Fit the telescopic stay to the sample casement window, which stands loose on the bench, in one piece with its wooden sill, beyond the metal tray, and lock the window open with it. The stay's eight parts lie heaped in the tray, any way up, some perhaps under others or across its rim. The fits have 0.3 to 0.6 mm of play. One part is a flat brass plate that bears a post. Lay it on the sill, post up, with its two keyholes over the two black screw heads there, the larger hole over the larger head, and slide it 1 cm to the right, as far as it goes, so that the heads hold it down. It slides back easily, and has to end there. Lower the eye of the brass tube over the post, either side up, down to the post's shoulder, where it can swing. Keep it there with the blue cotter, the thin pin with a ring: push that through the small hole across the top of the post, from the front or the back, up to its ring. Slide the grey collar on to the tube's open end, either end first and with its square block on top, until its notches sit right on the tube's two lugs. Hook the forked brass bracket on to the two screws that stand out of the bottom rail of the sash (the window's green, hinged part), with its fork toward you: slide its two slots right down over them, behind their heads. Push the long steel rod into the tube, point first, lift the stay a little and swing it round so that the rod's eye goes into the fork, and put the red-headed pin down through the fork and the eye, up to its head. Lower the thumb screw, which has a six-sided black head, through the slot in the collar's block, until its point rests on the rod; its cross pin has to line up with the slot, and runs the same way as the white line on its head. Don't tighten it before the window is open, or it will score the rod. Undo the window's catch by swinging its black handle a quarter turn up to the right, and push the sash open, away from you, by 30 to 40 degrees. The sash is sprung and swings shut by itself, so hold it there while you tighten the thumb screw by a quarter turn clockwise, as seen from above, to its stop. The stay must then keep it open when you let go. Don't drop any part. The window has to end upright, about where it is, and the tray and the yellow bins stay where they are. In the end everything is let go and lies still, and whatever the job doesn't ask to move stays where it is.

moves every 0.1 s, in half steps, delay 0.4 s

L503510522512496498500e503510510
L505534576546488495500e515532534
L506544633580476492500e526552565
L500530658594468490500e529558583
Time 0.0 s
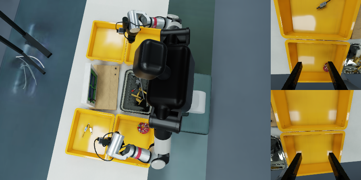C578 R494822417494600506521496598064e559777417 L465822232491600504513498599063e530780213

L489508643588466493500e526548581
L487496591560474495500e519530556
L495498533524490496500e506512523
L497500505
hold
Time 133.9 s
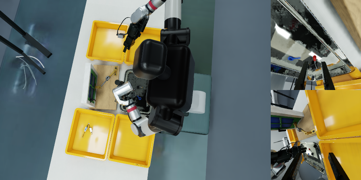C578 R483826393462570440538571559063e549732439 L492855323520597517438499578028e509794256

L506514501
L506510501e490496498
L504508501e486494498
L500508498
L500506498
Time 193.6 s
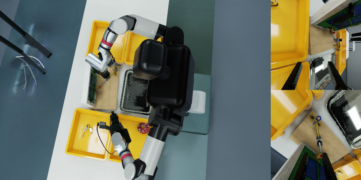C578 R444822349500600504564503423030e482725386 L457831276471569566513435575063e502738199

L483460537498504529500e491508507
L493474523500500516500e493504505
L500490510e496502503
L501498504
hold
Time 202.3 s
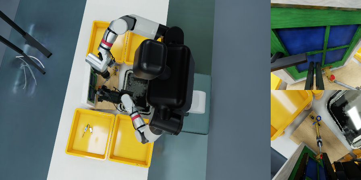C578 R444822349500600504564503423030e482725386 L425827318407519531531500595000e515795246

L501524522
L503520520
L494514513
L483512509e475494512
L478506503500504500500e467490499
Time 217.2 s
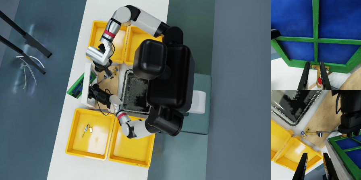C578 R447810355499600505415502447034e486723398 L407836328418522552553498585019e496787253

L536482495503494506500e525512478
L553476488505490505500e536514468
L566472482505488505500e543516463
L573474475503486504500e551514460
L576474466502484500500e554512457
L577476462501484496500e554508457
L573480459499484492500e551504462
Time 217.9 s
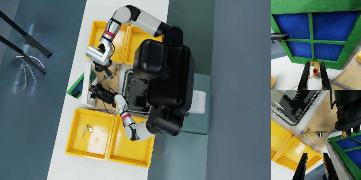C578 R447810355499600505415502447034e486723398 L416831327414516548549499587019e501790248

L563486462497486490500e544502467
L548490470497490490500e535500477
L530496481499494494500e520500485
L511498492e507500493
hold
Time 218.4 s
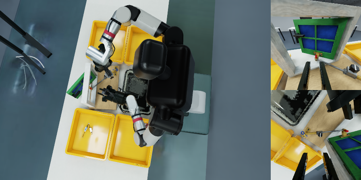C578 R447810355499600505415502447034e486723398 L435825318408518534535499594019e514792239

hold
hold
hold
hold
hold
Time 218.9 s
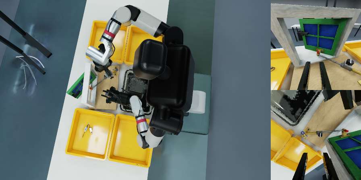C578 R447810355499600505415502447034e486723398 L440824314407522531531499595019e518792236

hold
hold
hold
hold
hold
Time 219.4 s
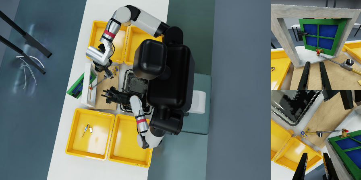C578 R447810355499600505415502447034e486723398 L440824315407522531531499595019e518792236

hold
hold
hold
hold
hold
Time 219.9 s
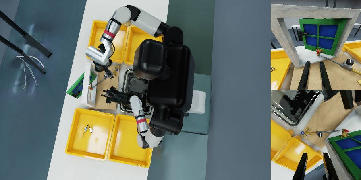C578 R447810355499600505415502447034e486723398 L440824314407522531531499595019e518792236

done
